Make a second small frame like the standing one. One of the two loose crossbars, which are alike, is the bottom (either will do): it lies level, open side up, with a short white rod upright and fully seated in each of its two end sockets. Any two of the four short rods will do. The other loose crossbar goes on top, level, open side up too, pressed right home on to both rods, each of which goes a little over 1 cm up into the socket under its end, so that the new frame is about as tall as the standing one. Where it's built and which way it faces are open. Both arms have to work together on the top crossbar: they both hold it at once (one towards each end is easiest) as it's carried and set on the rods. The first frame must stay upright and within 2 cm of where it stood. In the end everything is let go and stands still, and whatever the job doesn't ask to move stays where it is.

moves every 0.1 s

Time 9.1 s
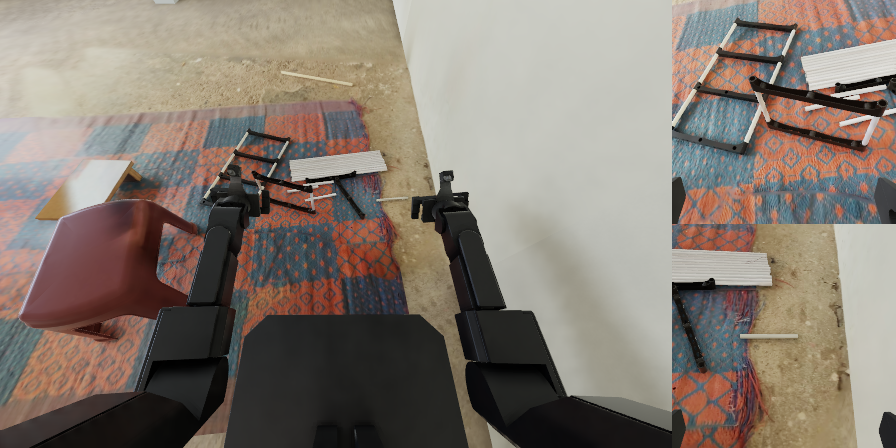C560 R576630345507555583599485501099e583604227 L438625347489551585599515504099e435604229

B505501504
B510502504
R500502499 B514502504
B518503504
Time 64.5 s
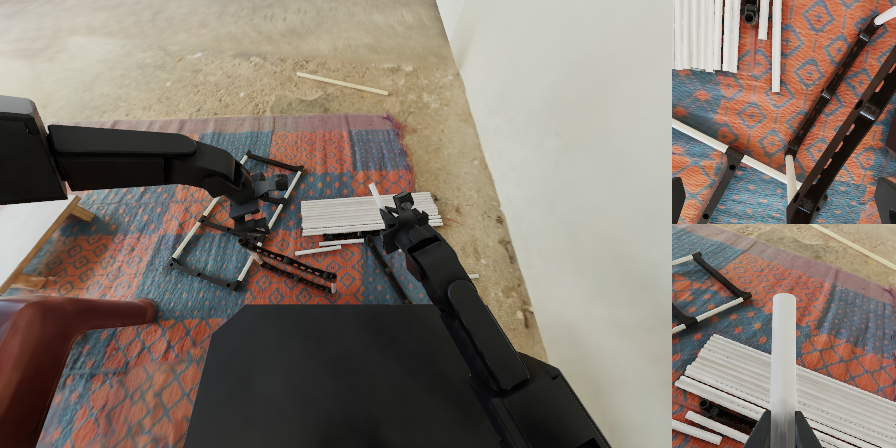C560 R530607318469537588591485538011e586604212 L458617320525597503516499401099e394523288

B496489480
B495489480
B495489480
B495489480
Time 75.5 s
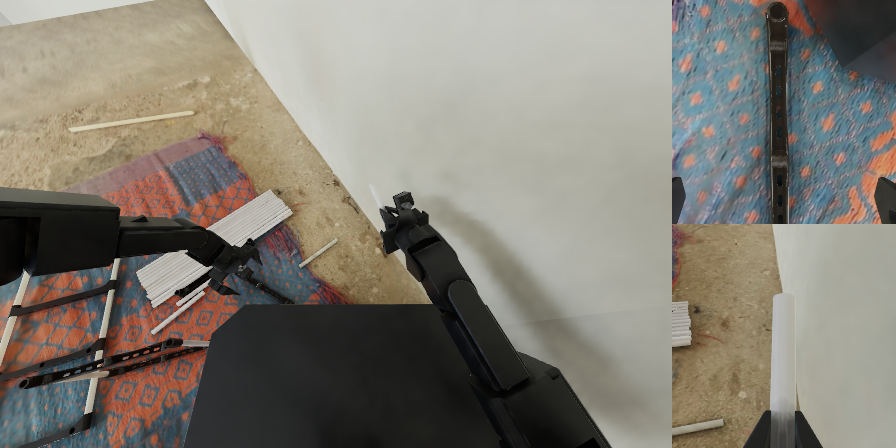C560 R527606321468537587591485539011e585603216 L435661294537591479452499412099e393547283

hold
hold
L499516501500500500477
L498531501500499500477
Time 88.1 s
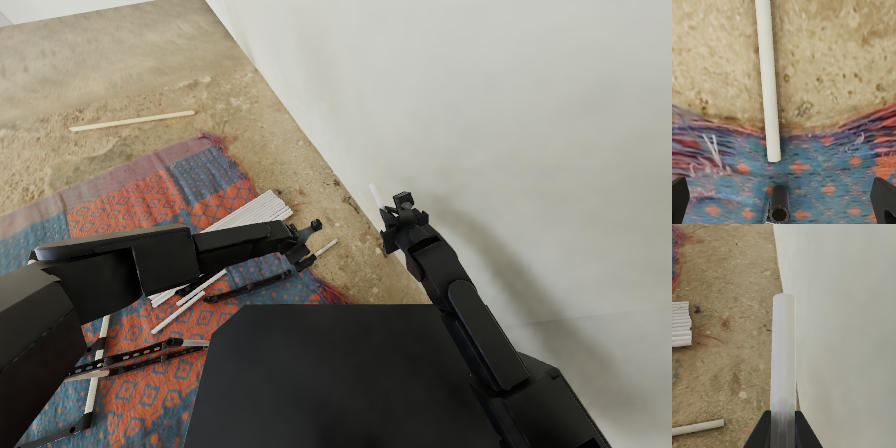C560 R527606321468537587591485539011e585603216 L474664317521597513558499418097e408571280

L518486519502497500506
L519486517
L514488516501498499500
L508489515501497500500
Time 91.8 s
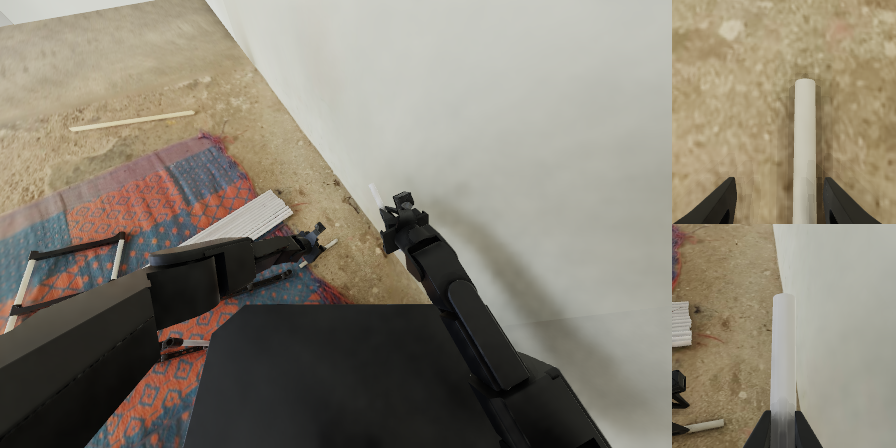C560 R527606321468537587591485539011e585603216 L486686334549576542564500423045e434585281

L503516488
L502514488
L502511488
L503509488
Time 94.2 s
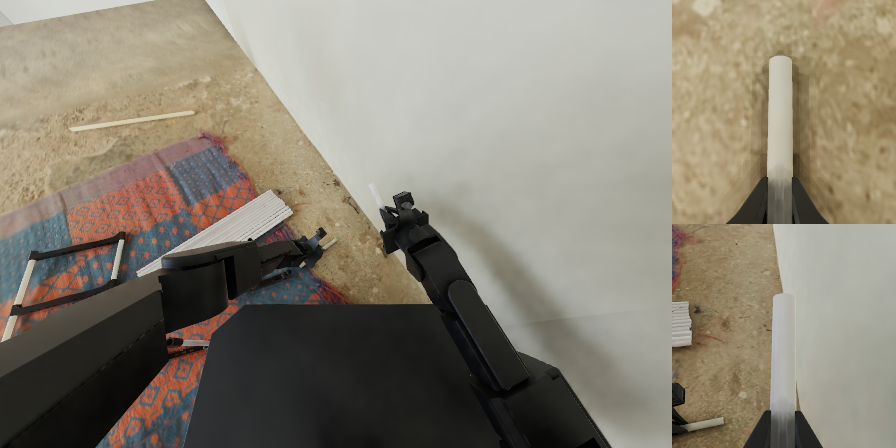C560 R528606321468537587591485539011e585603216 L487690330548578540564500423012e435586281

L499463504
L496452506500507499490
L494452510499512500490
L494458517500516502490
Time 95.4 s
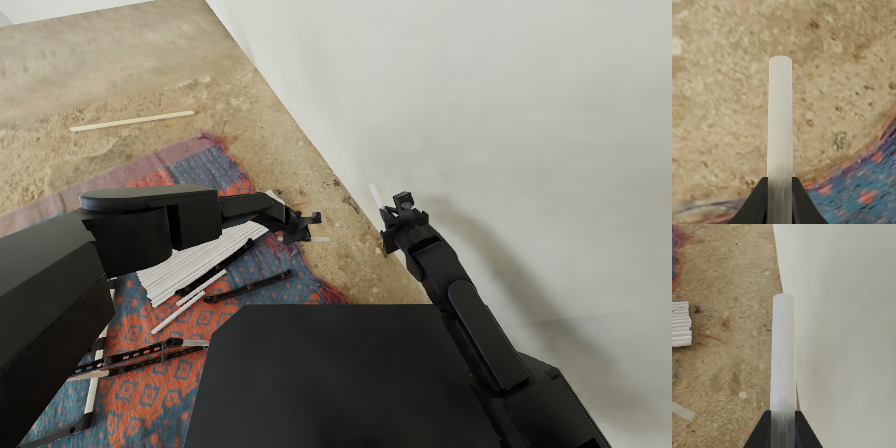C560 R527606321468537587591485539011e585603216 L476665330544590500506497400012e421563295

L482484514502515508490
L483484515503516508490
L488482513502516507490
L491482513503516506490
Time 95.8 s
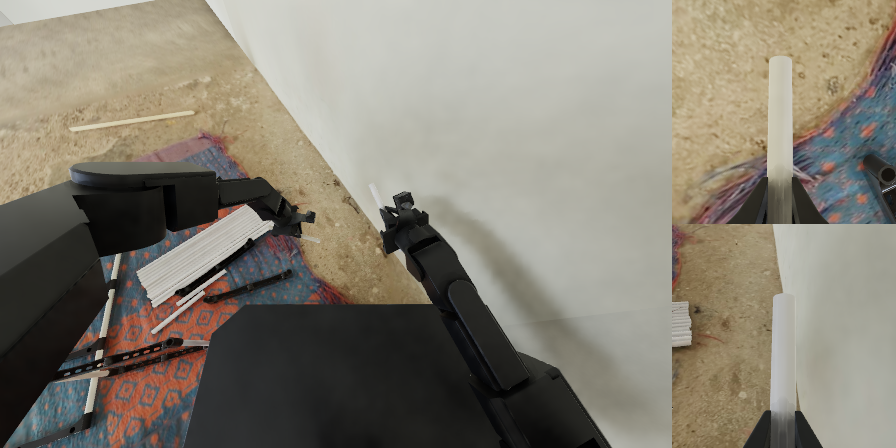C560 R527606322468537587591485539011e585603216 L468660332533594492483498401012e423555300

L490482513504517506490
L490482511503517507490
L493482509503518506490
L497481508504518505490
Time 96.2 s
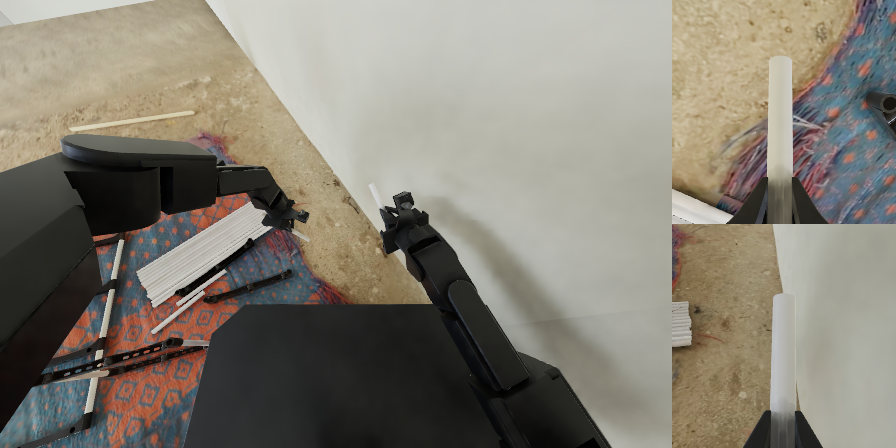C560 R527606322468537587591485539011e585603216 L461656334521597490461498408012e425548304

L497481506504518505490
L495481506504518505490
L492482506504518505490
L492482506505518505490
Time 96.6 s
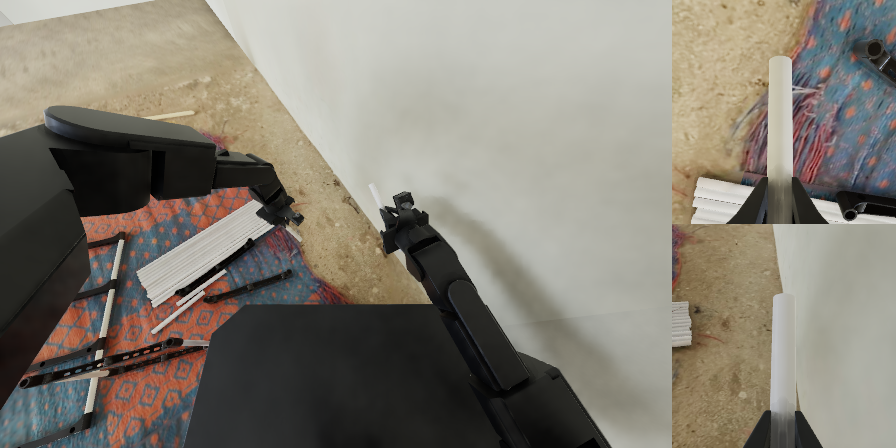C560 R527606322468537587591485539011e585603216 L458651336510599491439498421012e426542307

L491482505505518504490
L495486503503511502490
L495492502e491497498
L497496502e492502497
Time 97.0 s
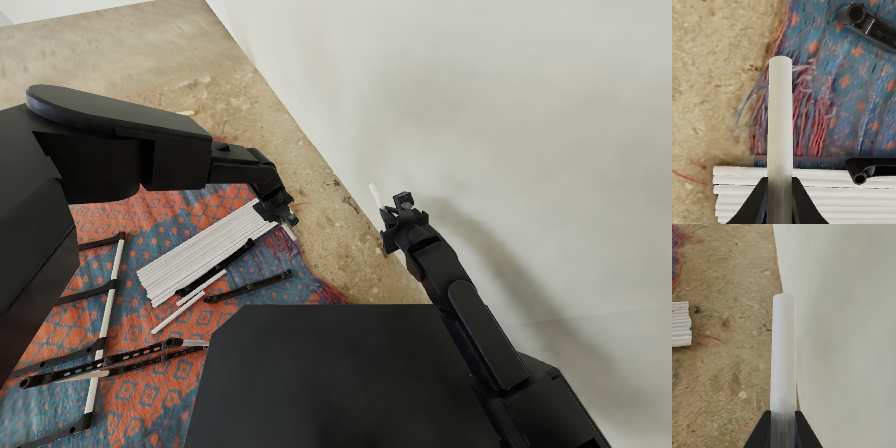C560 R527606322468537587591485539011e585603216 L456647337504600494428498430012e426538308

L500497503500498498490
L500500497
hold
hold
hold
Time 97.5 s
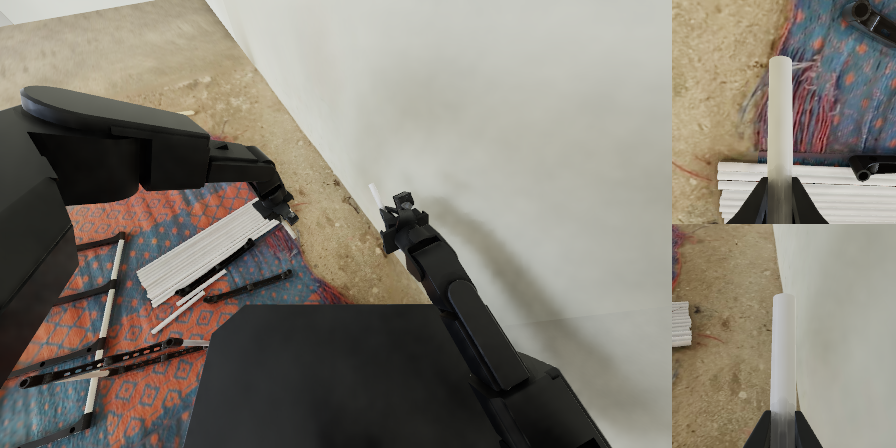C560 R527606322468537587591485539011e585603216 L456646338505600494428499430012e425538308

B501499505
B502499511
B503499516
L499501499 B504500519
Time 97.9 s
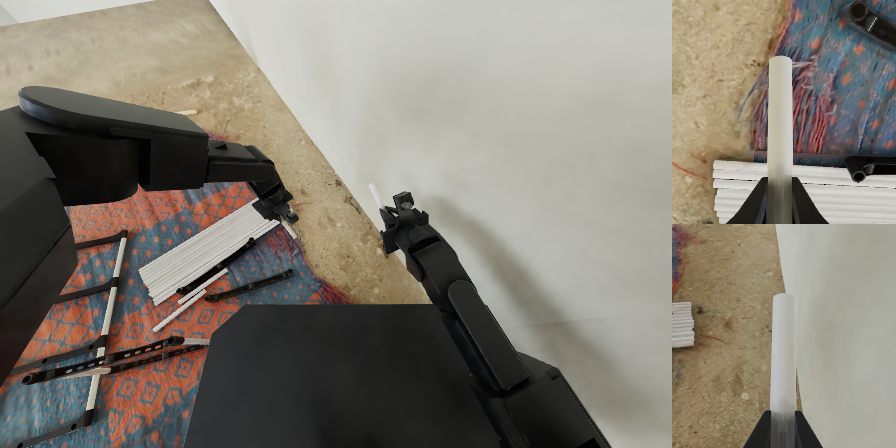C560 R527606322468537587590485540011e585603216 L455646337505600494429499429012e424538307

B505500521
B506500521
B506500521
B506500521
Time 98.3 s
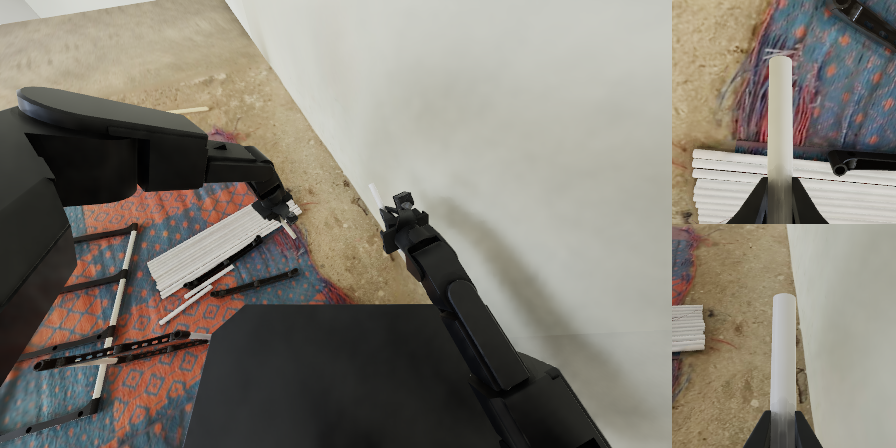C560 R526606323469537587591485539011e583603217 L454647339505600493429499430012e423538309

B506500521
B506500521
B506500520
B505501520
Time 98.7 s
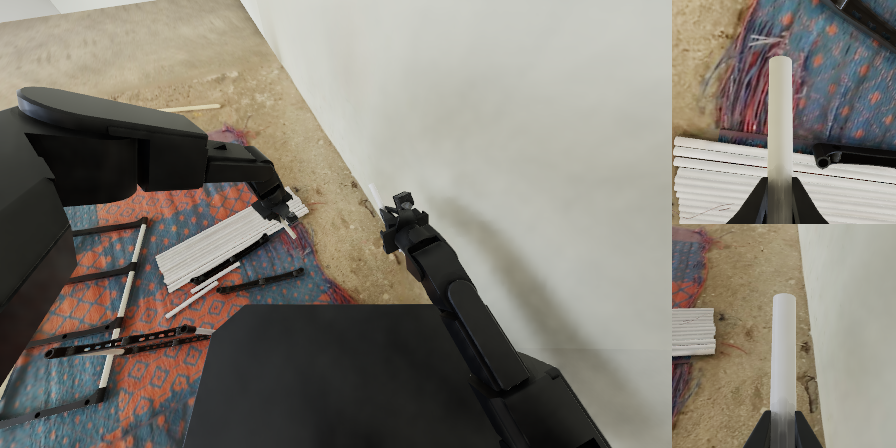C560 R528612322467537587590485540011e587609217 L456653337505600493430499429012e425544307

B505501520
B505501520
B506500521
B506500521
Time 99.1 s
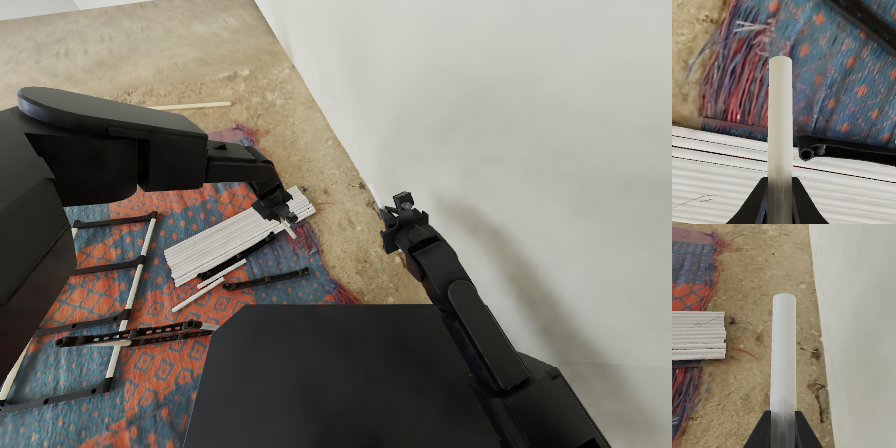C560 R532605322468537587591485540011e589602217 L460646338505600493429499429012e429537308

B506500521
B506500521
B506500520
B506500520
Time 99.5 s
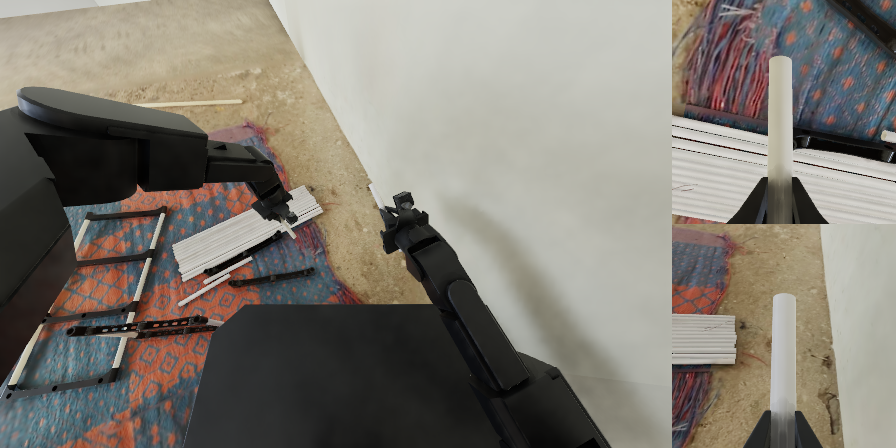C560 R526606322468537587590485540011e585603216 L454647337505600493430499429012e423538307

B506500520
B506500520
B506500521
B505500521
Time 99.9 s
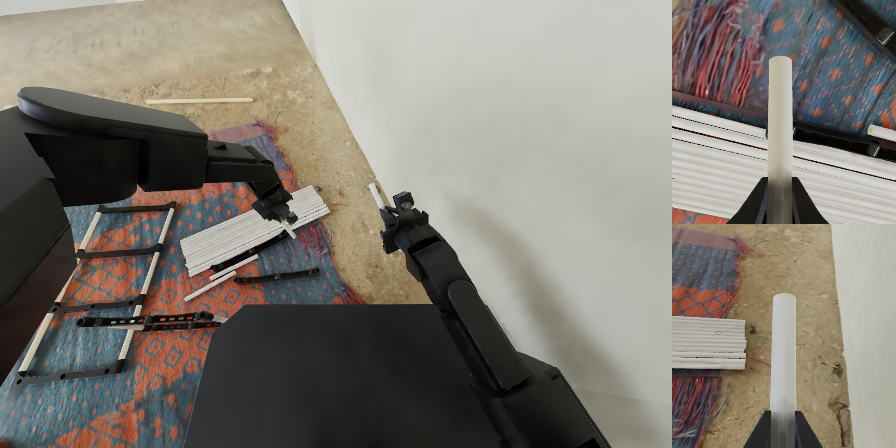C560 R527607323467537587590485541011e586605218 L455648337505600493430499429012e424539307

B505500521
B505500521
B506500520
B506500520
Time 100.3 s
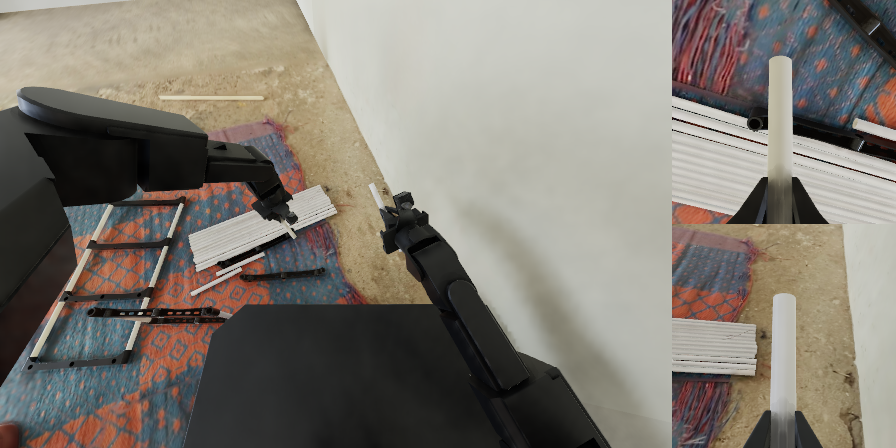C561 R527607320467537587590485541011e586604215 L455647334505600493430499429012e424539304

B506500520
B506500520
B506500520
B506500521
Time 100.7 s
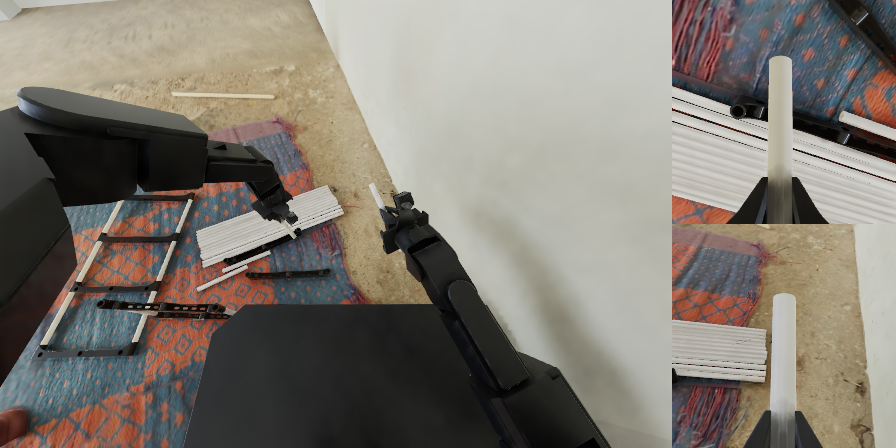C561 R530608321466537586590485541011e590605217 L458648336506600493431499428012e427540305

B505500521
B505500521
B505500521
B506500521
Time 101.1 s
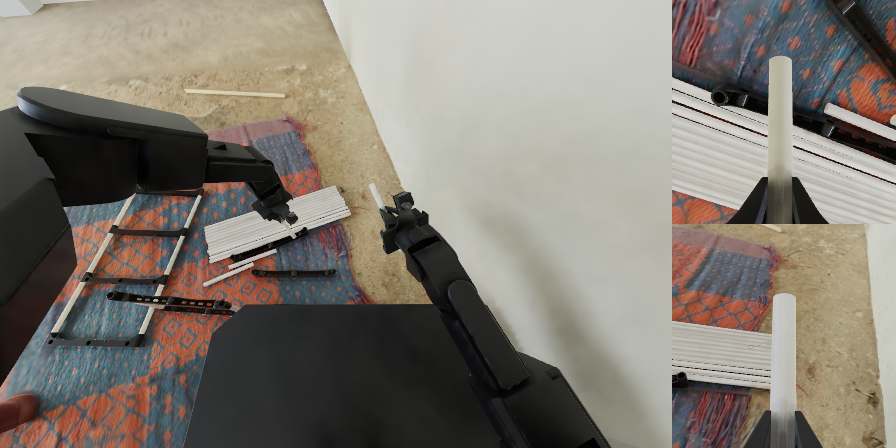C560 R526605324467537587590485540011e585603219 L454646339505600493430499429012e423537309

B506500520
B506499520
B506499520
B505499520
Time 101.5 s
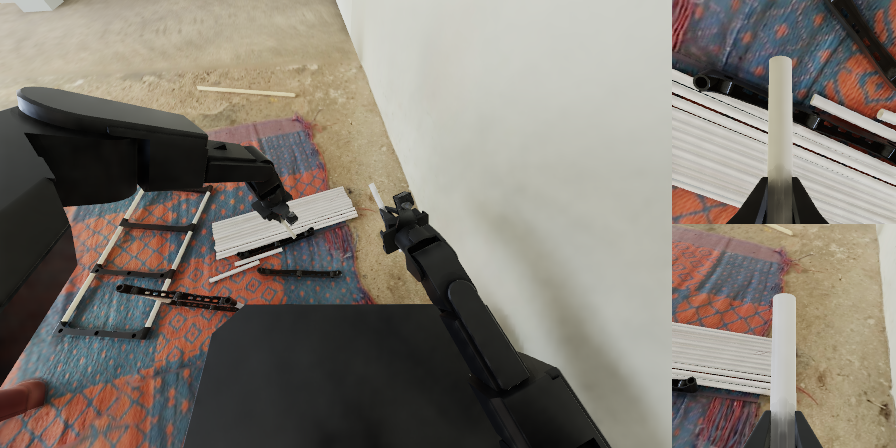C560 R527605322467537587590485541011e586602217 L455646337505600493430499429012e424537307

B505500521
B505500521
B506500521
B506500521
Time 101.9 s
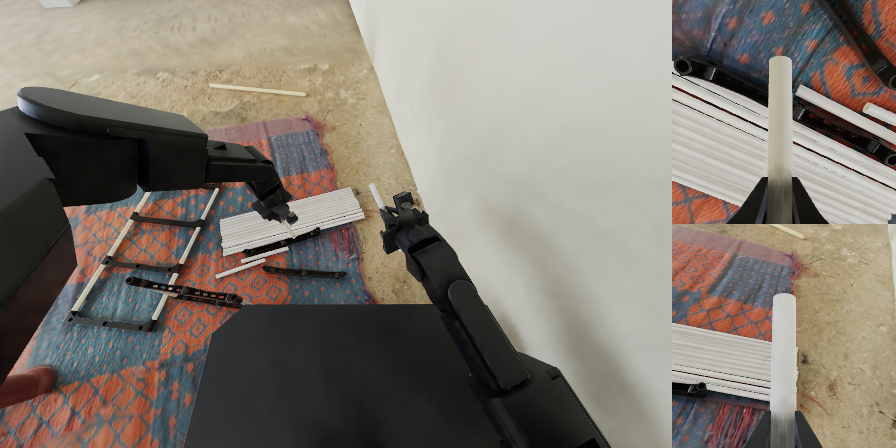C560 R531608318467537587590485541011e590605213 L459649333505600493430499428012e428540302

B506500520
B506500520
B505500520
B505500520
